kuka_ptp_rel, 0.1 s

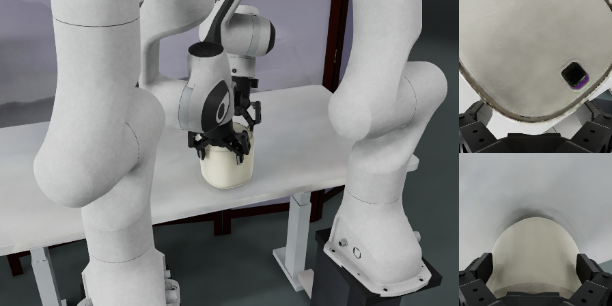R joints 18 13 -4 -135 23 129 -16, 412 -93 91, -33 21 -92, -54 -84 0, 85. L joints 52 -4 -100 -167 -12 186 -49, 303 -28 94, 27 -18 -95, -54 -84 0, 85. Camera -666 281 705, 82 -28 -51, -32 -95 0

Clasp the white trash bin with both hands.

R: PTP_REL {A1 -0.18, A2 0.96, A3 -0.24, A4 1.55, A5 -0.71, A6 -1.96, A7 0.67}
L: PTP_REL {A1 -9.91, A2 1.36, A3 8.62, A4 0.16, A5 -8.23, A6 -0.41, A7 7.16}
